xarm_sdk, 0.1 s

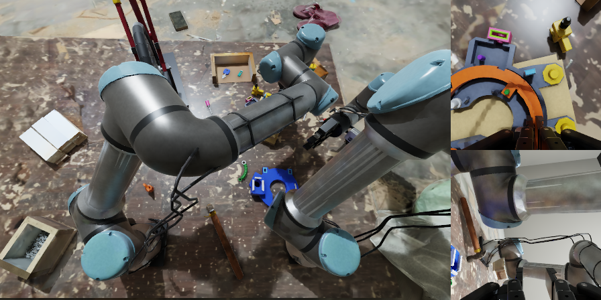R 320 -286 215, -56 82 12, 21 0 98, 31. L 556 -239 110, -1 0 -100, 77 -64 -1, 6. Camera 82 12 780, 36 -3 -93, -1 -100 2
right.set_servo_cartesian([319.8, -285.7, 215.1, 82.9, -9.8, -144.7])
right.set_gripper_position(299)
left.set_servo_cartesian([555.6, -239.1, 110.2, -179.6, 0.3, 50.3])
left.set_gripper_position(56)

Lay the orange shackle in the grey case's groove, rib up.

right.set_servo_cartesian([319.6, -285.9, 215.0, 82.8, -9.8, -144.7])
right.set_gripper_position(301)
left.set_servo_cartesian([555.6, -239.3, 106.9, -179.6, 0.3, 50.3])
left.set_gripper_position(3)
